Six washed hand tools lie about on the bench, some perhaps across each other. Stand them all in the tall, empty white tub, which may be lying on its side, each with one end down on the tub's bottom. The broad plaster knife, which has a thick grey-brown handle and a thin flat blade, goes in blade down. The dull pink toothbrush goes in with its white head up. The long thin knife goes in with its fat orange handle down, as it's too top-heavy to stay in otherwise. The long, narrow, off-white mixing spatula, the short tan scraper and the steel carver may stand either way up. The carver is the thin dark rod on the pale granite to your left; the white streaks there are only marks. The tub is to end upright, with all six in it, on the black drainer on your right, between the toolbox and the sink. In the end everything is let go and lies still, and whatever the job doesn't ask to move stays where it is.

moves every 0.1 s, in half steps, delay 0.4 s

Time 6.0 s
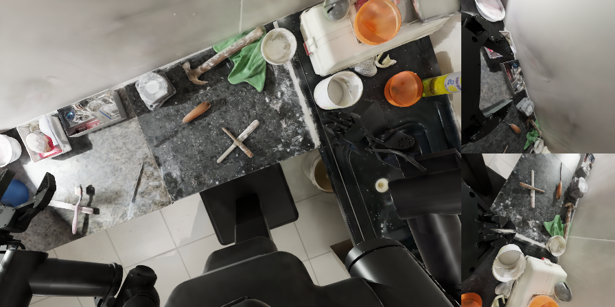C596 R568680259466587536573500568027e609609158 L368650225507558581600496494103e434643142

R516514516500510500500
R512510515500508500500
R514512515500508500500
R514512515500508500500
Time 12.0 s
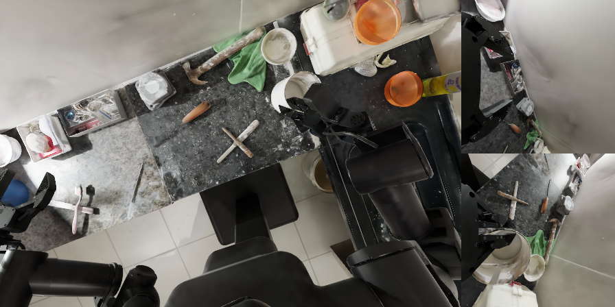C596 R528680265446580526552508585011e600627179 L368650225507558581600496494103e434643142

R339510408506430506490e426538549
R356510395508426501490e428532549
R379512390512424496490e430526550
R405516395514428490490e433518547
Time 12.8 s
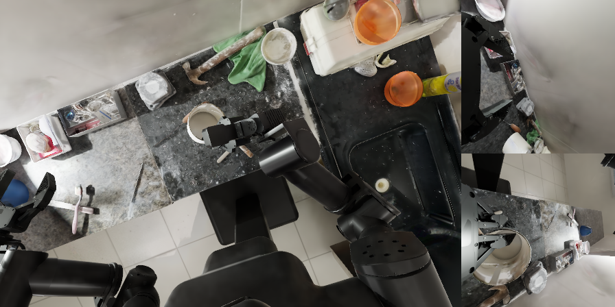C596 R472687233442577474462503592011e574641195 L368650225507558581600496494103e434643142

R493508477507478492490e482500515
R494502492503492497490e491500507
hold
hold
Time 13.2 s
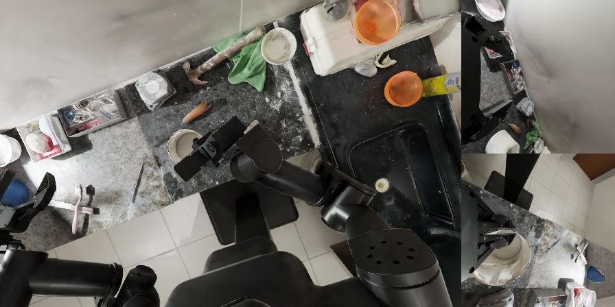C596 R467691219463586464431501573011e566643201 L368650225507558581600496494103e434643142

hold
hold
hold
hold
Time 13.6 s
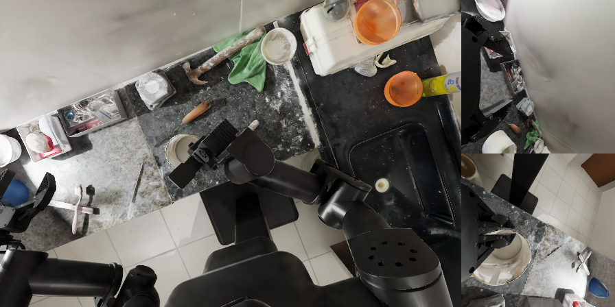C596 R466691218465587464429501570011e564643203 L368650225507558581600496494103e434643142

hold
R500504500
R500510500
R501516498e515494529
R503516497e520492534
R507518505
R502516501
R503516499
R503514499e512494521
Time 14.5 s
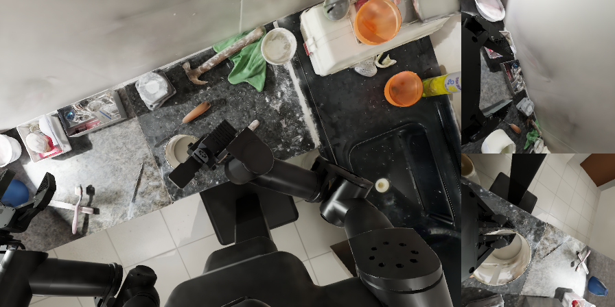C596 R466693218465587464429500570011e565642205 L368650225507558581600496494103e434643142

R503512499e512492525
R506512502
R503510499
R503510499
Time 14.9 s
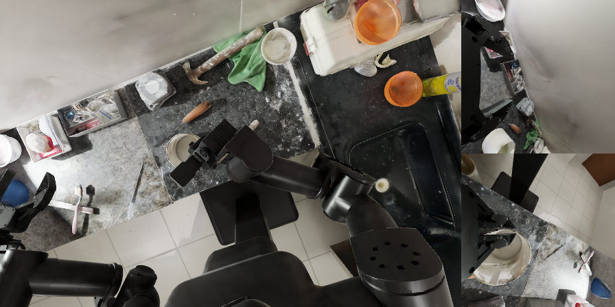C596 R465696218464586464429500570011e566641207 L368650225507558581600496494103e434643142

R503508499
R503508499e506496513
R503508499e508496513
R504510501
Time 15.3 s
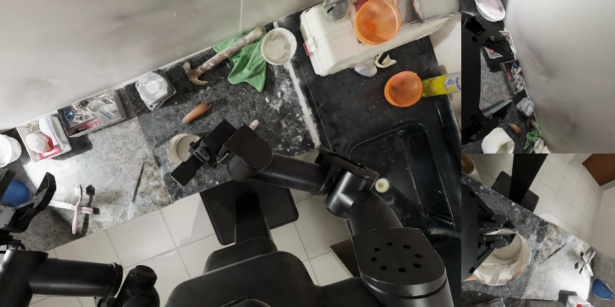C596 R466698218465587465429500570011e568641210 L368650225507558581600496494103e434643142

R503510499
R500500500
R500500500500500500490
hold
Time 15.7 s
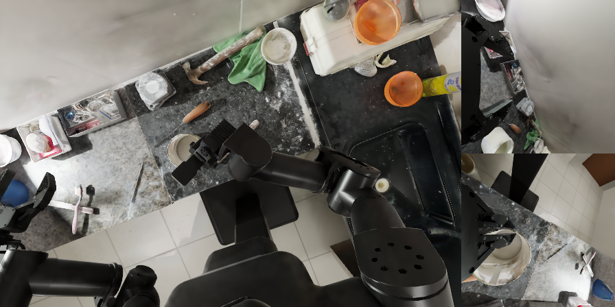C596 R465699218465587464429500570011e568640211 L368650225507558581600496494103e434643142

hold
R503502499
R503502499500500500530
R503502499500500500530
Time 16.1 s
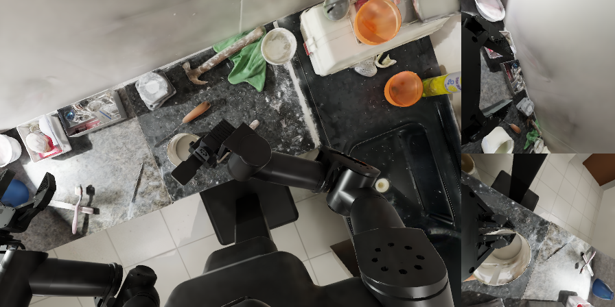C596 R465699219464587465429499570011e568640211 L368650225507558581600496494103e434643142

R503500499500500500525
R503500499500500500509
R500500500
R502498501
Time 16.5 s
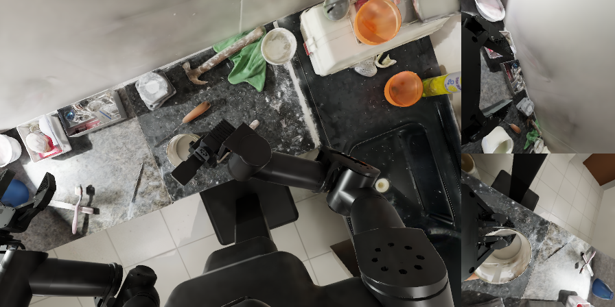C596 R465699219465587465429499570031e568640211 L368650225507558581600496494103e434643142

R509474510
R519452519
R520440528e521486532
R521436531e520482539
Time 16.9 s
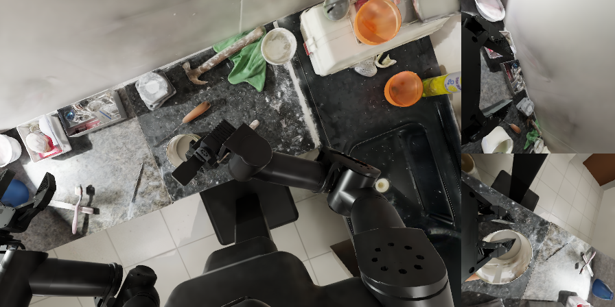C596 R465699218465587465429499570039e569640212 L368650225507558581600496494103e434643142

R523436531502500501505
R521436531502500501505
R510462520
R501486511e503492516
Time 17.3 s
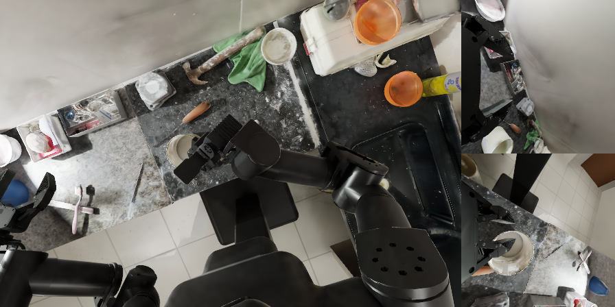C596 R470688222465587464429500570039e572638215 L368650225507558581600496494103e434643142

Re502494511
hold
hold
R511502506498504499500e511498498
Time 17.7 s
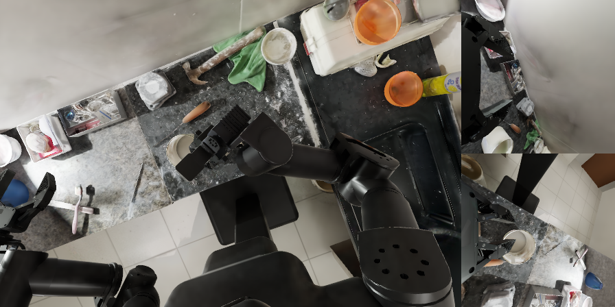C596 R472681225465587465429500570043e574636219 L368650225507558581600496494103e434643142

R546512520494512500500e545490486
R591522538492520499500e589478469
R631524550494526498500e618460458
R649516552499526497500e630440456
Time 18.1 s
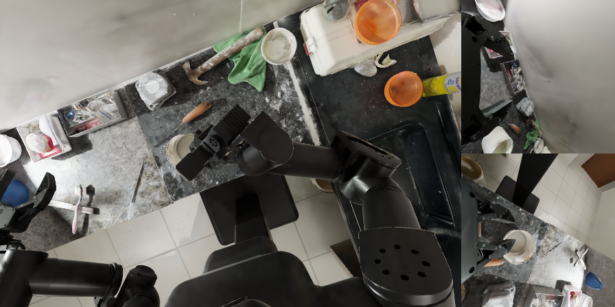C596 R473680226465587465429500570043e578635219 L368650225507558581600496494103e434643142

R651504548502522494500e623424462
R630490539504516495500e605418473
R598484530506510496500e577426484
R560488516506504496500e545450492
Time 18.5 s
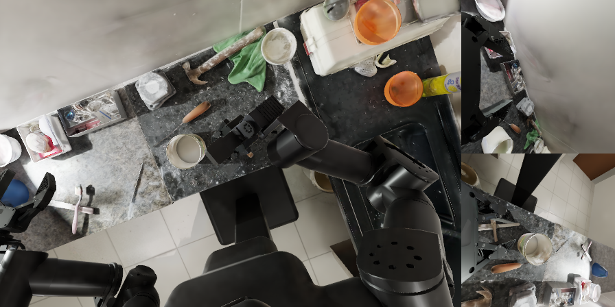C596 R495684235458585467441502581043e594628214 L368650225507558581600496494103e434643142

R526494505e518478496
R507498498
hold
hold
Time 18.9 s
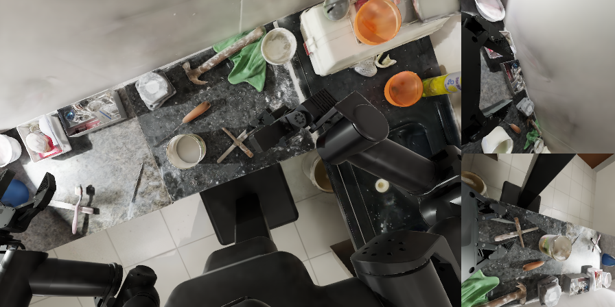C596 R515681242458587474448501585043e611616210 L368650225507558581600496494103e434643142

hold
hold
hold
L497520497492502499500e493498495
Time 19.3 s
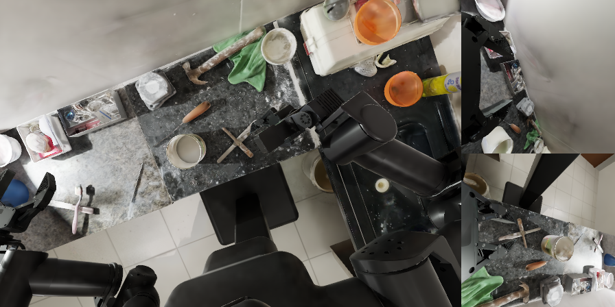C596 R516681241459587474448501585043e612614209 L368650225507558581600496494103e433642141

L492572487470506500500e472492484
L483636462444510502500e447482469
L474682421420514504500e428470458
L463696369401518510500e416460456
L447674323395518517500e415452458
L435630302402516521500e424450463
L434578318419514521500e440456471
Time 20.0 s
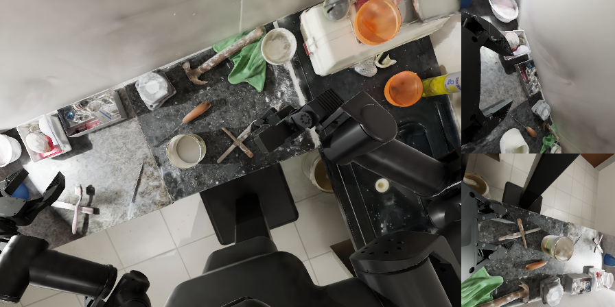C596 R516681241459587474448501585043e612614209 L364675217509583555599495490103e425639137

L454536376447510513500e462470482
L480510447477506505500e483486494
L496502488494502500500
hold
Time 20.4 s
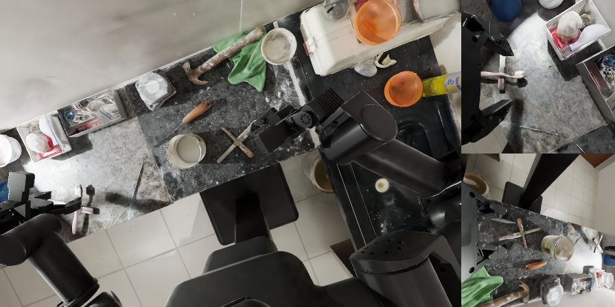C596 R516681241458587474448501585043e612614209 L351703181498599490598500481103e412632131

hold
hold
hold
L499502497500498500460
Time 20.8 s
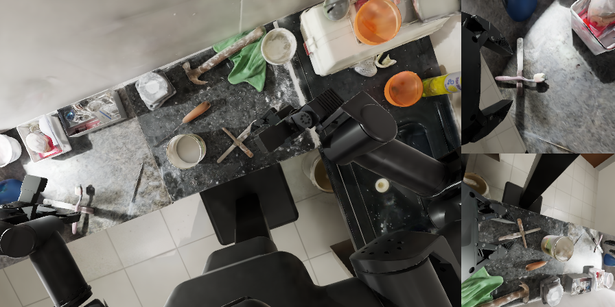C596 R516681241458587474448501585043e612614209 L349704174496598480598499479103e408629129

L499506496500498500460
L501508496500498500460
L503508497502496501460e490490492
L503510497502496501469e486486491
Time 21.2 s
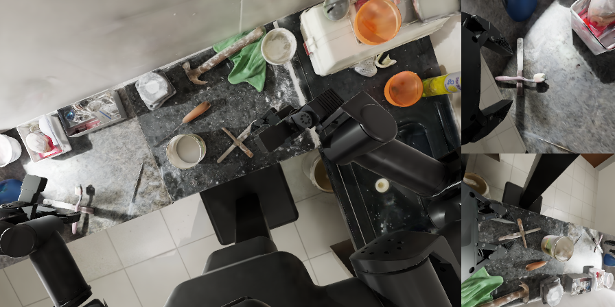C596 R516681241458587474448501585043e612614209 L349704174496598479598499479099e408629129

L499506491497500501479
L501508492498498499490
L501510492
L502510494
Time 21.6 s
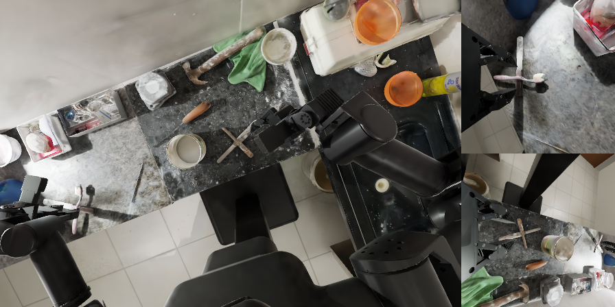C596 R516681241458587474448501585043e612614209 L349706174496598480598500482045e407628129

L503506497e487488494
L503506499e485486495
L498506495
L501510498
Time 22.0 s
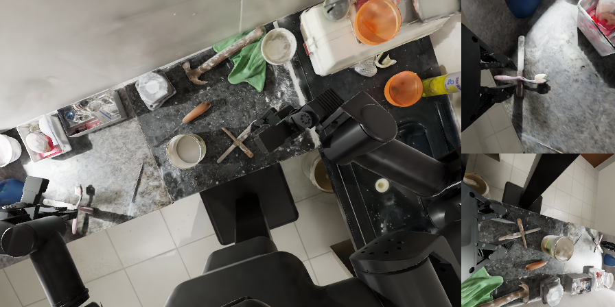C596 R516681241458587474448501585043e612614209 L349707172496598479598500482035e406627128

L503510499
L504510501
L504512501e490492499
L504510501e488490498
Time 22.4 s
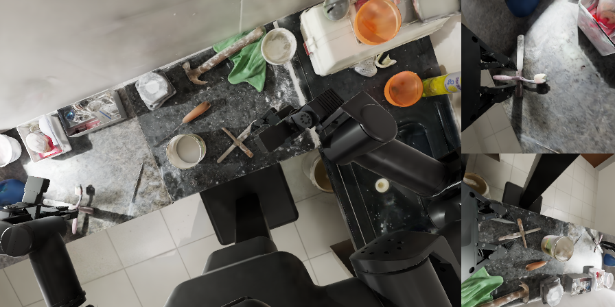C596 R516681241458587474448501585043e612614209 L348708172496598479598500483035e405626128

L497504497
L501508496
L501510498
L503512499
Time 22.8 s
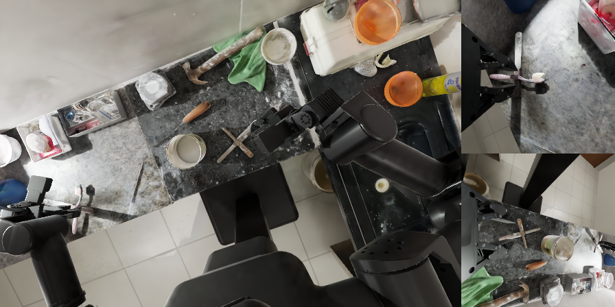C596 R516681241458587474448501585043e612614209 L349710173497598480599500483035e404626128

L504512501
L506512502
L504508501e493496502
L504506501e492494499
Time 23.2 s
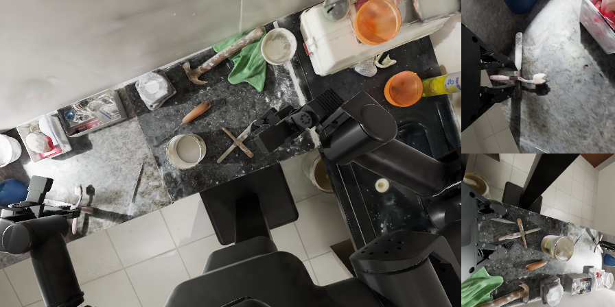C596 R516681241458587474448501585043e612614209 L348711172496598479598500483035e404625128

L498502499
L501506498
L501506498
L502506501
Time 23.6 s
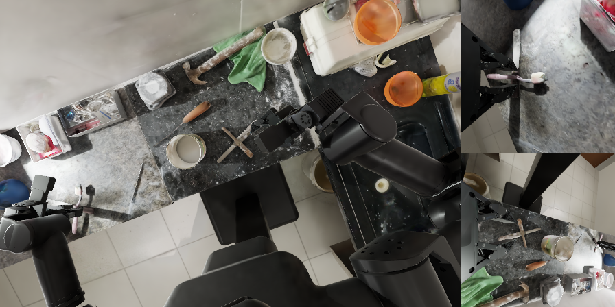C596 R516681241458587474448501585043e612614209 L349713172497598480599500483035e404625129

L503506503
L504506501
L504506501
L504508501
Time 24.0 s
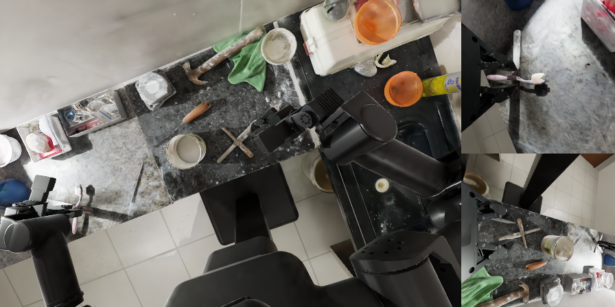C596 R516681241458587474448501585043e612614209 L348714172496598479598500483035e403625129

L504508501
L500500500
L500500500
hold
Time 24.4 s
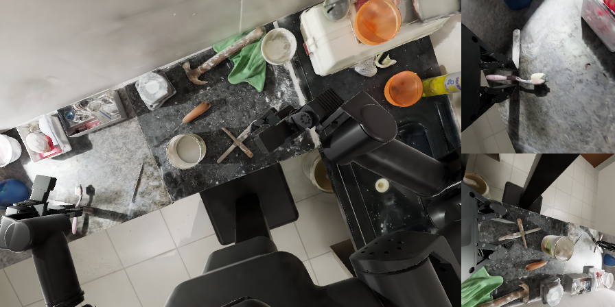C596 R516681241458587474448501585043e612614209 L348714172496598479598500483035e403625129

hold
L502498501
L502496501
L500496500499500502465
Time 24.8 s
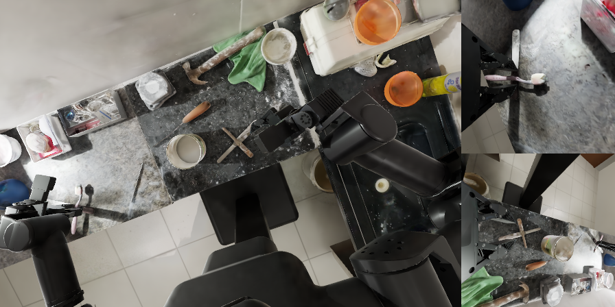C596 R516681241458587474448501585043e612614209 L348714172496598479598500483035e403625129

L501500498499500502465
L501502498500500500476
L501502498500500500488
L501502498500500500488
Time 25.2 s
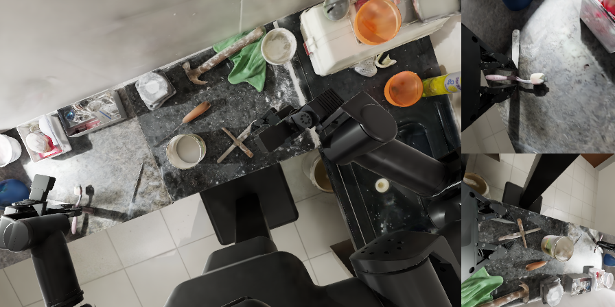C596 R516681241458587474448501585043e612614209 L348714173496598480599500483025e403625129

L501502498500500500488
L501476498
L503452499
L494426500
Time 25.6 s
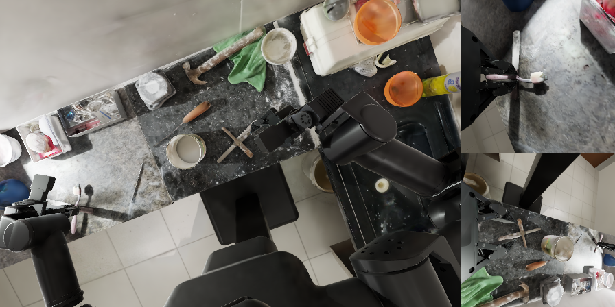C596 R516681241458587474448501585043e612614209 L348714173496598480598501483014e403624128

L494414500
L492446499
L492482499e486480493
Le491488497
L496496499
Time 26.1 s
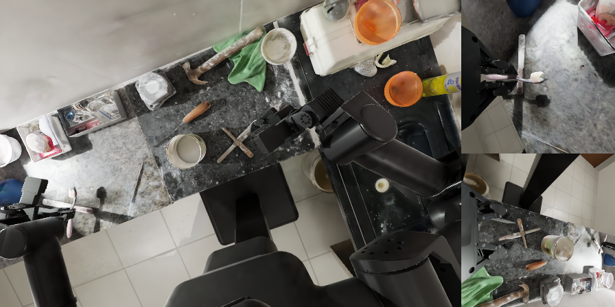C596 R516681241458587474448501585043e612614209 L349701172497598480599499483014e400621126

hold
L497498501e498498499
L494496504501506503490e496494499
L489494509501510503490e491488495
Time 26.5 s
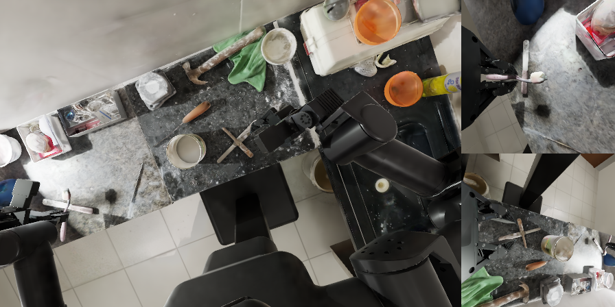C596 R516681241458587474448501585043e612614209 L348699172496598479599500483014e398618124

L483494511502514505490e488482492
L477492517504520508490e487478489
L480490523506524508490e483472488
L481488531507528509490e481466487
L484486541508532507490e478462490
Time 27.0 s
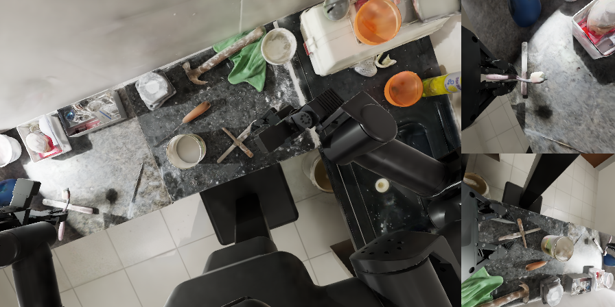C596 R516681241458587474448501585043e612614209 L346698174493598481597503477014e397615123

L492488552510534508490e475458492
L502486566514536507490e473454493
L522486577518540504490e472450495
L538486585522540503490e471448498
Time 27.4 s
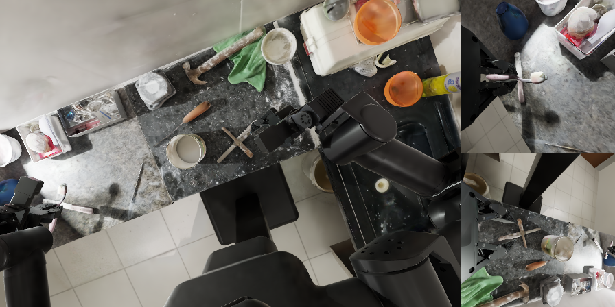C596 R516681241458587474448501585043e612614209 L343697181485598489590510458014e393609121

L559486592523540500490e472446503
L583486596525540494490e471446509
L607482600529538489490e471444515
L628478595531534485490e472444520
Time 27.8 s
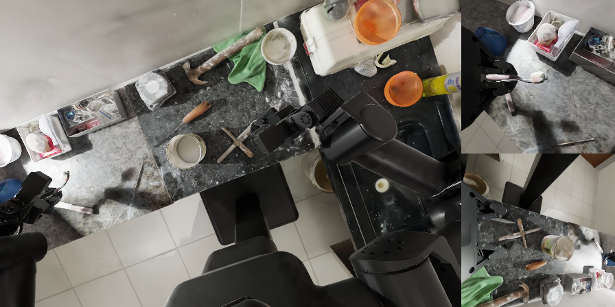C596 R516681241458587474448501585043e612614209 L347694198481598509575521438014e388600120

L648472587532530481490e472446526
L664466578532526475490e474450531
L674460566529520470490e476454538
L676452554529512466490e476458545
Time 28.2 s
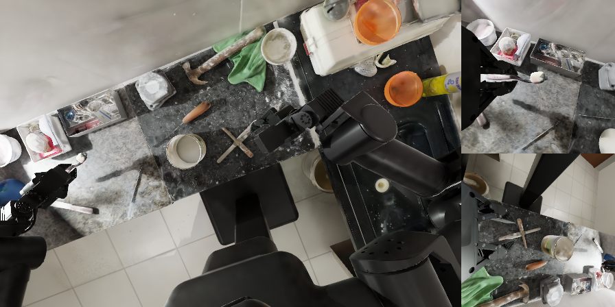C596 R516681241458587474448501585043e612614209 L369690220494593535559532426014e382590123

L675446544526506462490e479462548
L666446528520500460490e482468553
L655446516514496458490e485476554
L638444510510488459490e487480555
